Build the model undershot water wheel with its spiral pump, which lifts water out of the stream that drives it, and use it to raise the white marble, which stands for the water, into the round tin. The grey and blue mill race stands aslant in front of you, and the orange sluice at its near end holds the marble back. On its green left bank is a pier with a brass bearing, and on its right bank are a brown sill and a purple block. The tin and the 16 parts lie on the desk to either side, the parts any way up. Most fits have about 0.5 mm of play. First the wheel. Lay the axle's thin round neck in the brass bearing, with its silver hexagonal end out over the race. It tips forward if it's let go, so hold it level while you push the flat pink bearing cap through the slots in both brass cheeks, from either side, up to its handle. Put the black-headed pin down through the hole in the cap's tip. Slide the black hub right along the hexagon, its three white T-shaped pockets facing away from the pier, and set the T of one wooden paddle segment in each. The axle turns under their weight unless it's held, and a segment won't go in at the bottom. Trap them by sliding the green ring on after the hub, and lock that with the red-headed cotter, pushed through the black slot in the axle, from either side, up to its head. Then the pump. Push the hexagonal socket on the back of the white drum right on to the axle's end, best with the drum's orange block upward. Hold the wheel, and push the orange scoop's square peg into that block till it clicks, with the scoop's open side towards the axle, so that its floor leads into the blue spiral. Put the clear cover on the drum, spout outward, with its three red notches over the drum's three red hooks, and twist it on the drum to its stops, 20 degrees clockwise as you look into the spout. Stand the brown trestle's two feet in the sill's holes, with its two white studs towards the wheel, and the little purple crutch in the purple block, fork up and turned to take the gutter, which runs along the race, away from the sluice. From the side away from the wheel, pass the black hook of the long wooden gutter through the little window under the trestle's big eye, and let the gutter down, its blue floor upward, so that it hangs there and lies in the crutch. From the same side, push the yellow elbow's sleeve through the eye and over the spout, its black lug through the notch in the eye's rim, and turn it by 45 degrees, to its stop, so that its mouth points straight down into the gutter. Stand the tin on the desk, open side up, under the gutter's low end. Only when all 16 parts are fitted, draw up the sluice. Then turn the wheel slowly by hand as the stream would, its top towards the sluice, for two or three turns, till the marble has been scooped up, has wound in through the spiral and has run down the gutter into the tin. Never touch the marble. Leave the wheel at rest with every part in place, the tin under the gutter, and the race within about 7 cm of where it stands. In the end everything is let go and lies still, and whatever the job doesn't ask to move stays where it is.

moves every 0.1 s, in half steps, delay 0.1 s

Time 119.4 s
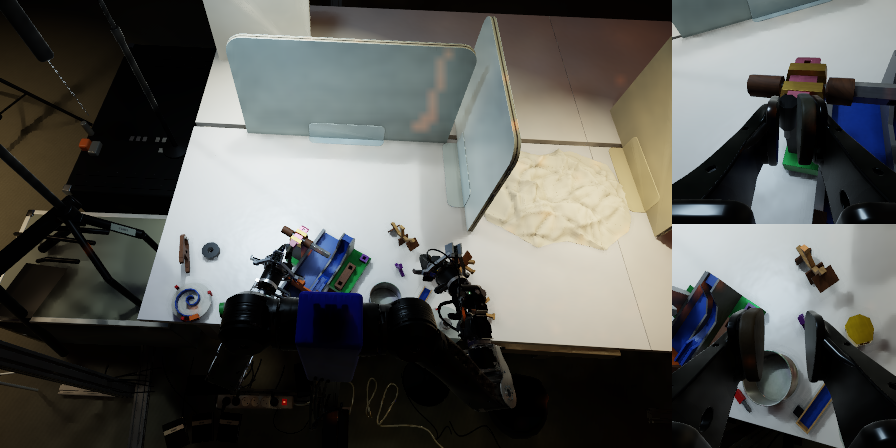C561 R568760366474557578594533507028e586732274 L468778385529522593594514468012e439753288

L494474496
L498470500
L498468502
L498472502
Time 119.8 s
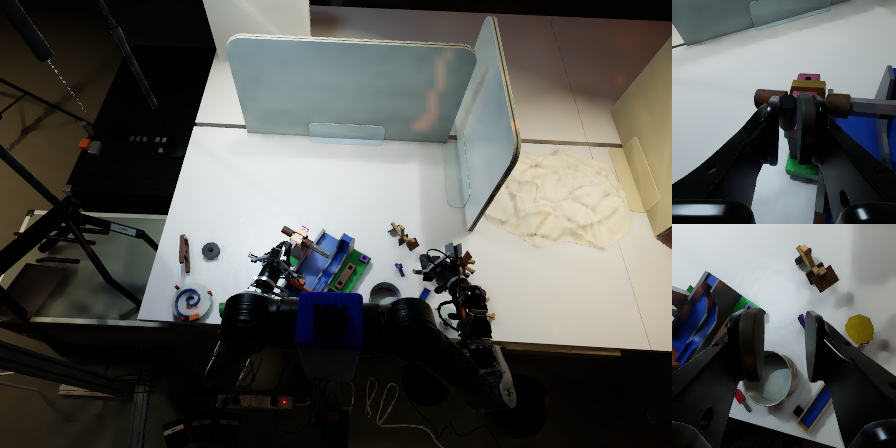C561 R568760366474557578594533507028e586732274 L468773385529523593593514467012e438753287

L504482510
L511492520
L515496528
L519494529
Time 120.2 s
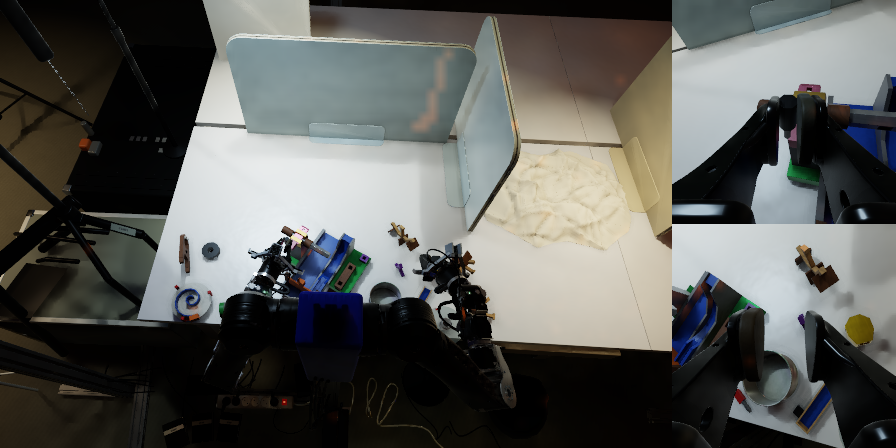C561 R568760366474557578594533507028e586732274 L469771387529523593593515467012e438753289

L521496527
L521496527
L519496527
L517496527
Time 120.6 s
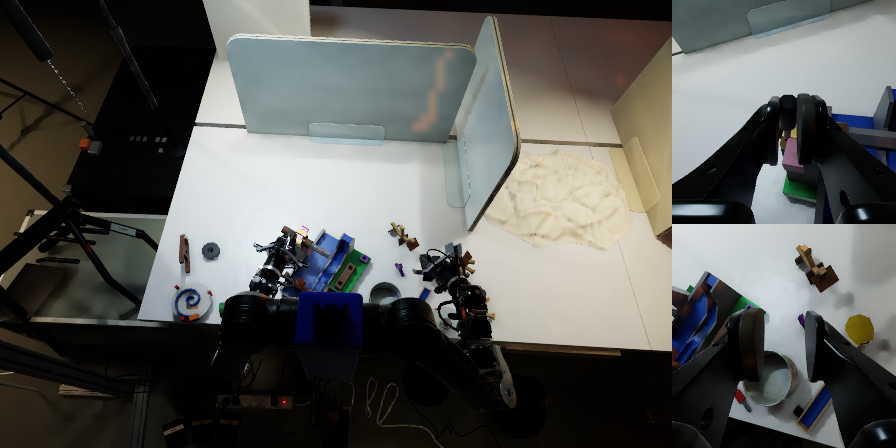C561 R568760366474557578594533507028e586732274 L472770392529523593593515467012e440755294

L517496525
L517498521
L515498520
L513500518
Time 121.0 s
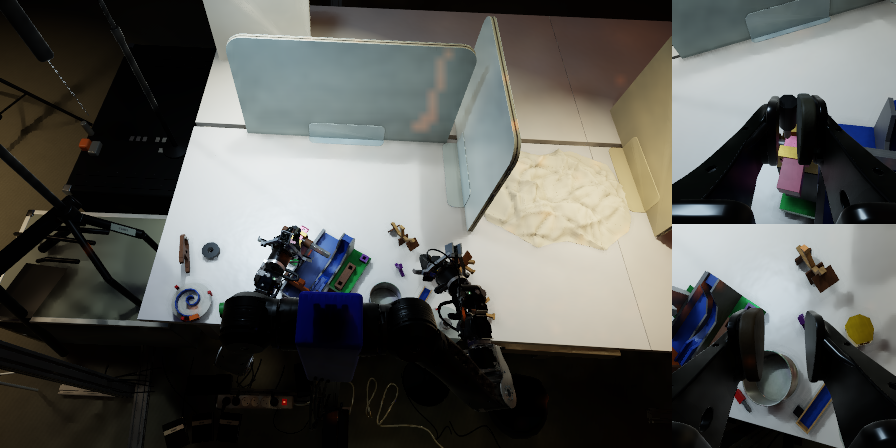C561 R568760366474557578594533507028e586732274 L475770396529523593593514467012e443756298

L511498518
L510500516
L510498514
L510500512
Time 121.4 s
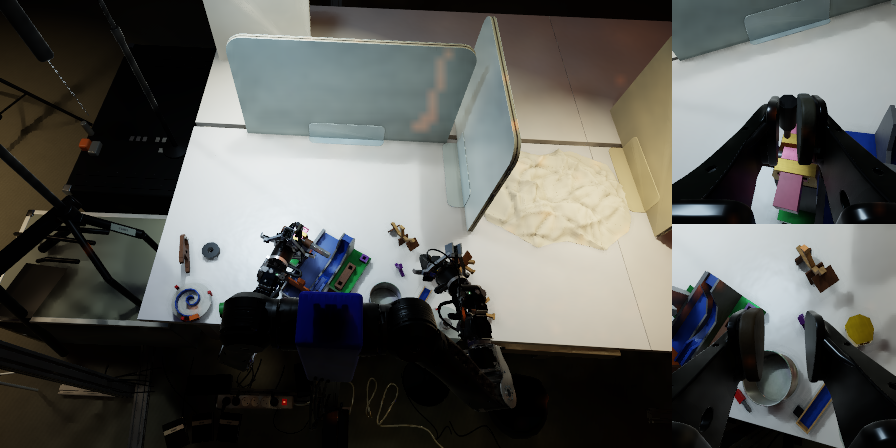C561 R568760366474557578594533507028e586732274 L477770399529523593593514467012e444756301

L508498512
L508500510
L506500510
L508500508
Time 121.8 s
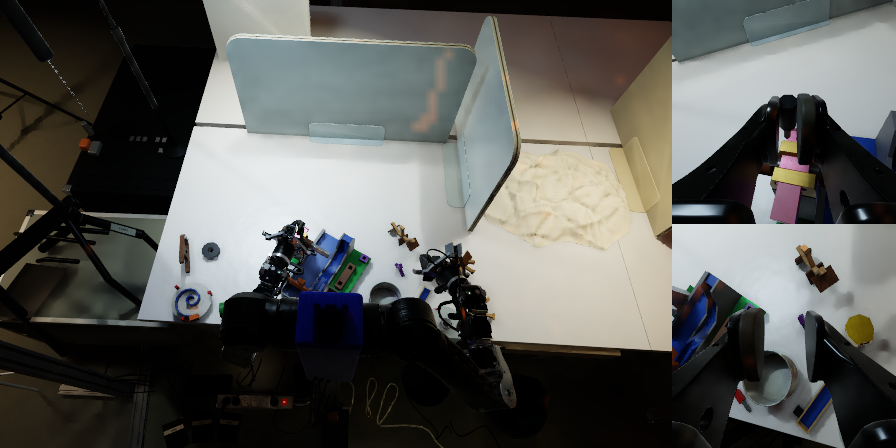C561 R568760366474557578594533507028e586732274 L478770401529523593593514467012e445757303

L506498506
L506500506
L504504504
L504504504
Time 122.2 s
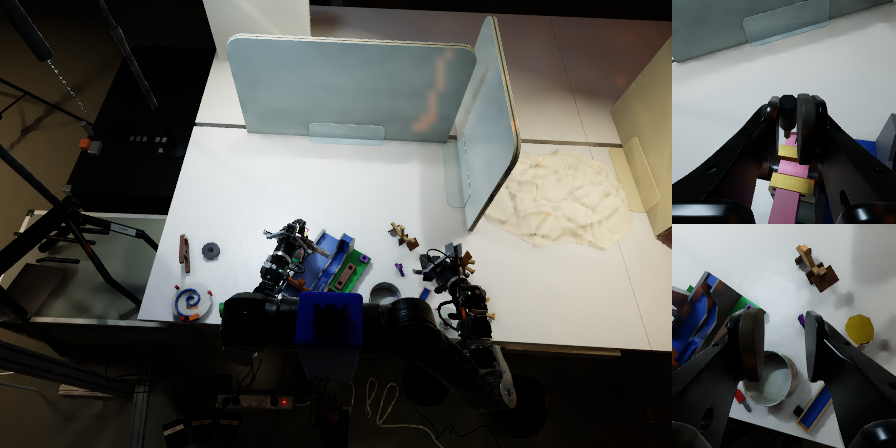C561 R568760366474557578594533507028e586732274 L478770401529523593593514467012e446757303

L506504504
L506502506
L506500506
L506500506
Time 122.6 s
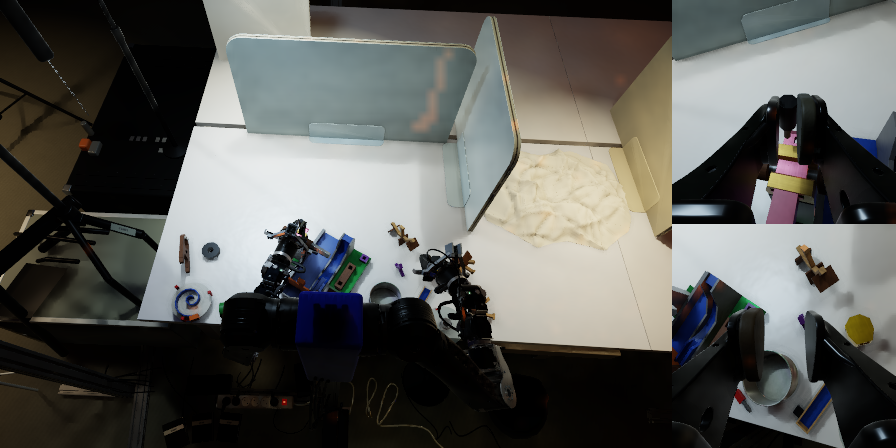C561 R568760366474557578594533507028e586732274 L479771402529524593593514467012e446757304

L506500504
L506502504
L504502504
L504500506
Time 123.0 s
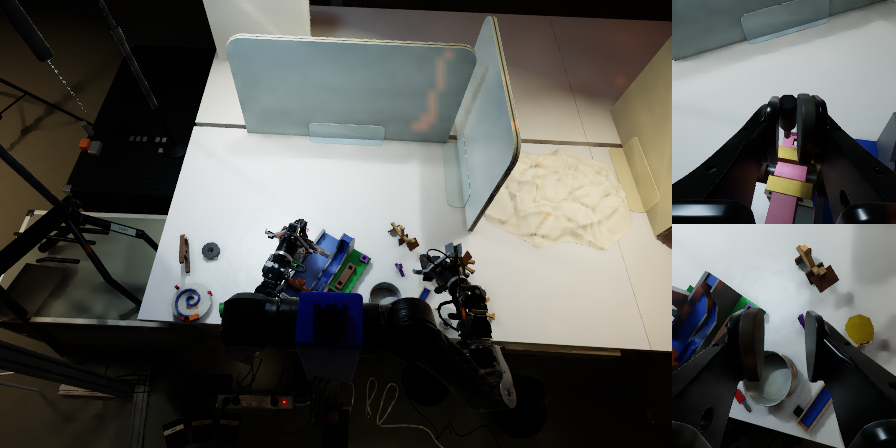C561 R568760366474557578594533507028e586732274 L479772402529524593593514467012e447757305

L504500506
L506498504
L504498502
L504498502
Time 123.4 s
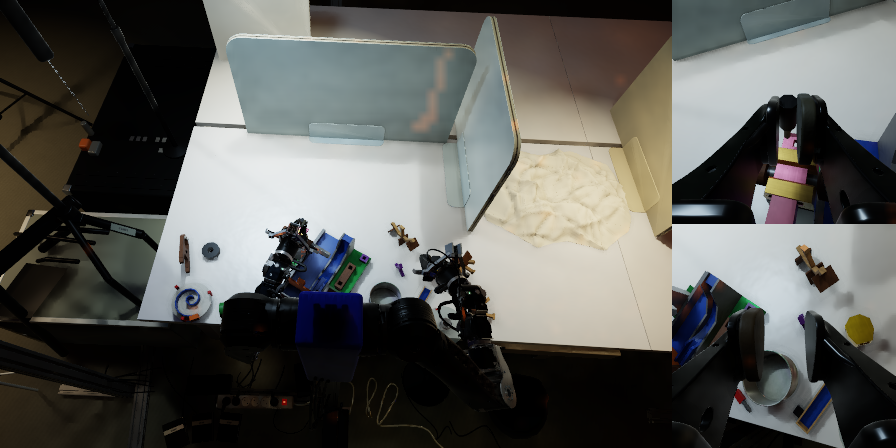C561 R568760366474557578594533507028e586732274 L479772403529524593593514468012e447757305

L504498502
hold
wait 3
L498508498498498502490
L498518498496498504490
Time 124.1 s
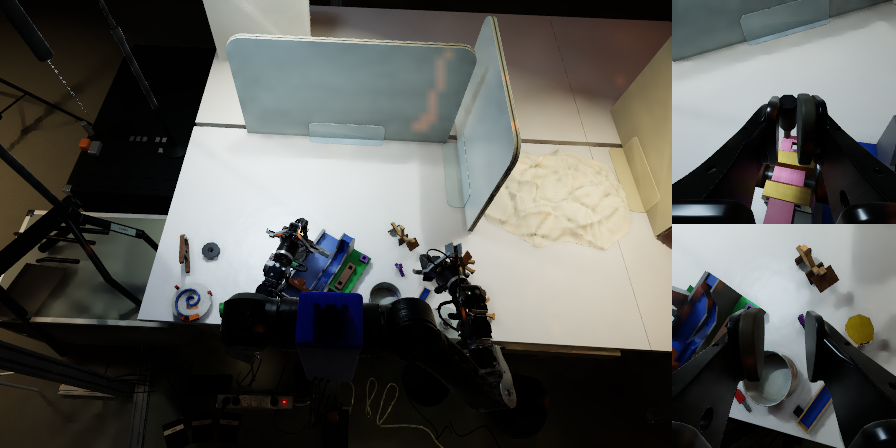C561 R568760366474557578594533507028e586732274 L480772403528523593594514468012e447757305

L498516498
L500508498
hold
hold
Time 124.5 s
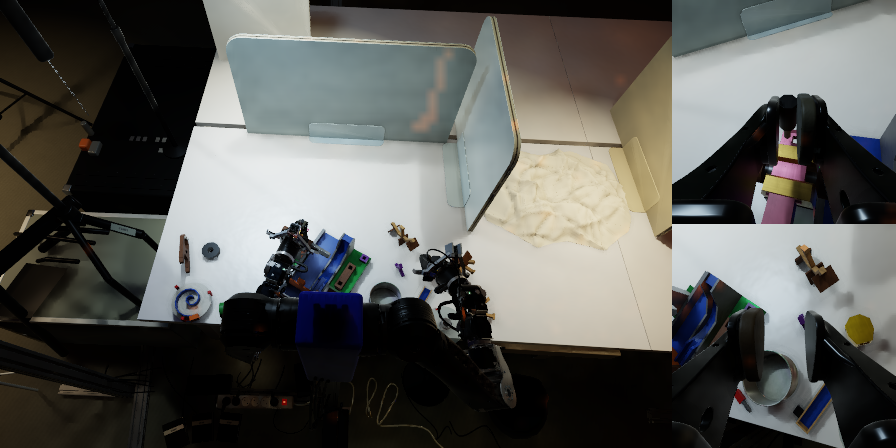C561 R568760366474557578594533507028e586732274 L479774403528525593594515468012e448757305

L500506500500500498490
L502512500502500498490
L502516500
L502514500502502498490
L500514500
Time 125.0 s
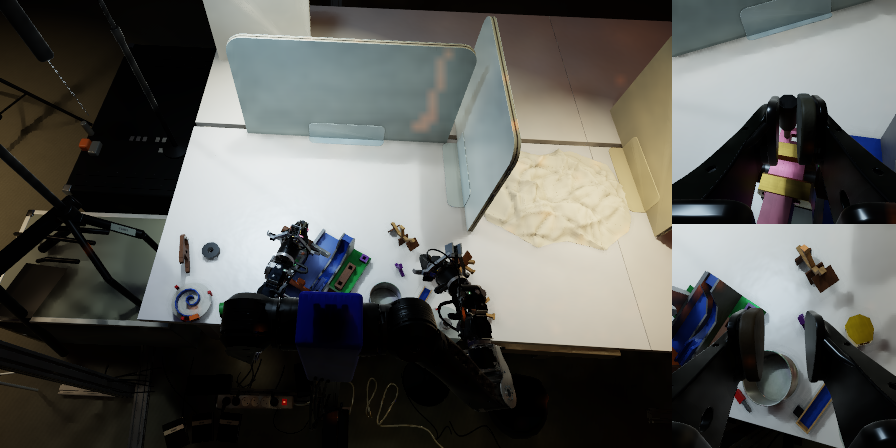C561 R568760366474557578594533507028e586732274 L480776403528522593594515468012e448757306

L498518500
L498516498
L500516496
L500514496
